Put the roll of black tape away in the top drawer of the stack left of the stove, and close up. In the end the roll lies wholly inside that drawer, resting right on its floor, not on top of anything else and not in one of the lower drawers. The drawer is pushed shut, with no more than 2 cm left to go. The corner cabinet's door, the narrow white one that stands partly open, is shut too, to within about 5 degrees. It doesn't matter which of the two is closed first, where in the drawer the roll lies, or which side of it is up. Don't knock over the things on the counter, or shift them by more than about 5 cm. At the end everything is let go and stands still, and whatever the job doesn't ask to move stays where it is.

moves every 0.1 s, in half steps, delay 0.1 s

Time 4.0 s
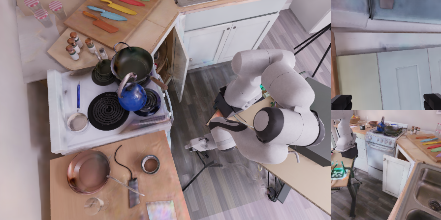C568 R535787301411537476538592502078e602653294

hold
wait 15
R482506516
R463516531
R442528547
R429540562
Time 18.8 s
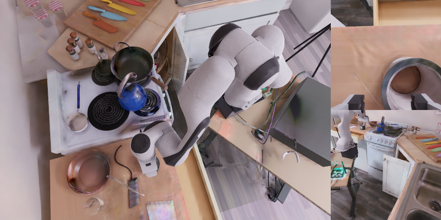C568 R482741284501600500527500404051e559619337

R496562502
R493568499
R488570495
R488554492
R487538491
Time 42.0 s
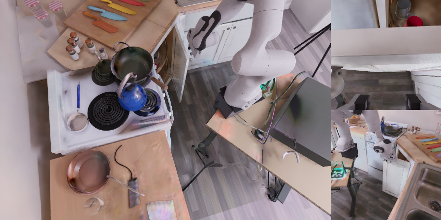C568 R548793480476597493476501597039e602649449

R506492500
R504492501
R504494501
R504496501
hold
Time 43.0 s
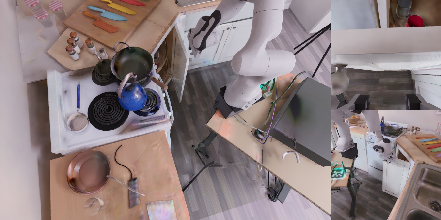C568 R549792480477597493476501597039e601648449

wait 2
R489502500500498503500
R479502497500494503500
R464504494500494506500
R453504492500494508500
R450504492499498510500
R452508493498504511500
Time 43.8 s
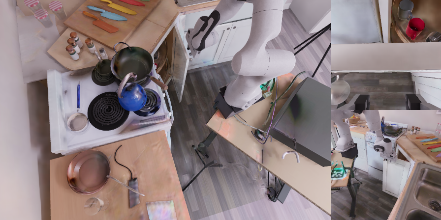C568 R546792479476597493474501596039e600648449

R452510496498512511500
R450514495499516513500
R438518494499524516500
R425520493499530518500
R405520494499538521500
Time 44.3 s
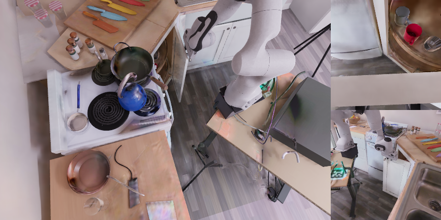C568 R539791477472596493481501598039e597648449

R392522495501544523500
R414522502502532518500
R410522509504534520500
R407522515502540521500
R427520517502534518500
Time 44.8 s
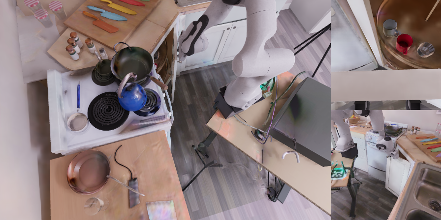C568 R524791475464593501503501600039e589653449

R417520521504536520500
R410522526505540521500
R427520525505534518500
R422520528506534520500
R421522533506536520500
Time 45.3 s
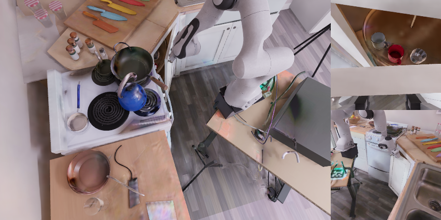C568 R511792477457590510524500597039e581658448

R426522535508534521500
R433522534508532521500
R447522530508526515500
R461522527506522511500
R471520522503516508500
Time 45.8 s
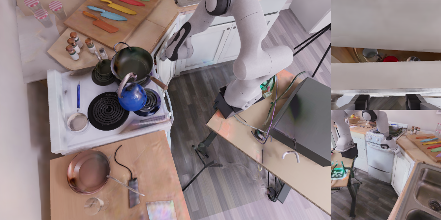C568 R501793481453586521541500591039e573664446

R477516522504514507500
R481516521503512506500
R485516519504512504500
R486516517504510504500
R488518516504510504500
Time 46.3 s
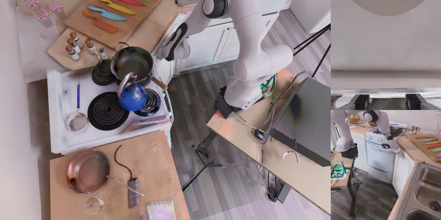C568 R497793482453585523546501589039e570665445

R510512504503506503500
R535508492501504499500
R560494479500502494507e516470504
R579478467497500492507
R574466468497500492505
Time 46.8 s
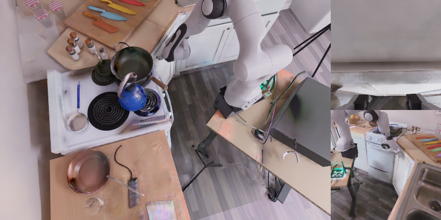C568 R500794481455586524548500588043e570664444

R575438463494498489516
R575416460492498488516
R578402458490498485526
R582392456488498481516
R564416467490500485510
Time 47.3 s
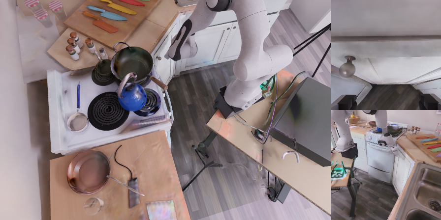C568 R511784476462590521548499588073e572651442

R544444476493500490500
R525474482494500495500
R515498487
R510508493
R507508496
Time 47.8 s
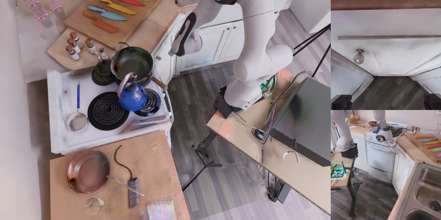C568 R517774473467593518547500588079e574637437

R504506498
R500504500
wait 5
R497502500
R497502500
R496502499
R496502499
R496502502
hold
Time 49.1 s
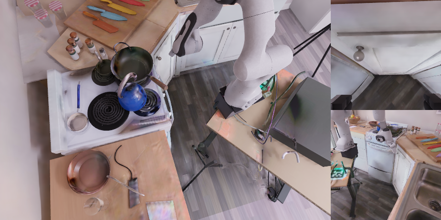C568 R518775472467593517548501588079e575637437

R497502503
R497500503
hold
hold
hold
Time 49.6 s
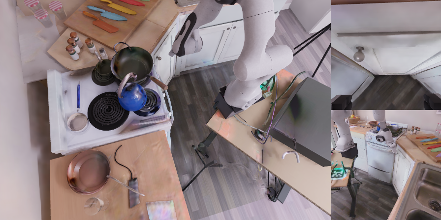C568 R518775472467593517548501588079e575637437

hold
hold
hold
hold
hold
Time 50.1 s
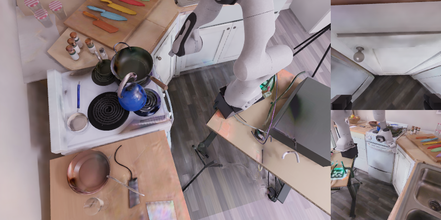C568 R518775472467593517548501588079e575637437

hold
hold
hold
hold
hold
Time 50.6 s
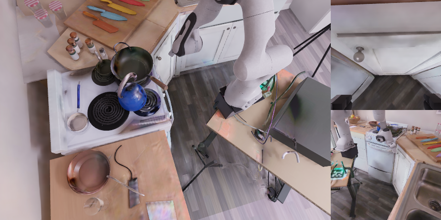C568 R518775472467593517548501588079e575637437

done
